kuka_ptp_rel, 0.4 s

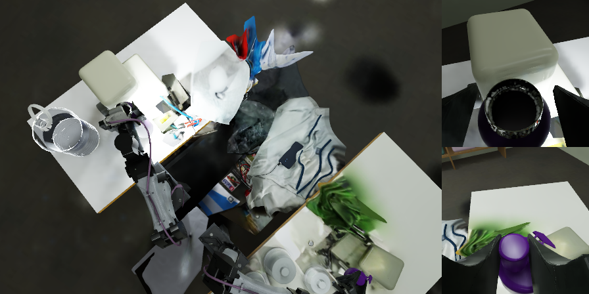R joints -66 79 69 8 -54 0, 288 -489 356, 98 -20 -1, -20 -98 -2, 29. L joints 70 38 39 -3 0 0, 102 470 302, 34 94 -3, 94 -34 0, 87. Camera 153 -1 1256, 12 12 -99, 72 -69 0

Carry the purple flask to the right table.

R: GRIP(0.0)
L: PTP_REL {A1 -0.03, A2 0.07, A3 0.04, A4 -0.01, A5 -0.07, A6 0.00}
L: GRIP(86.7)
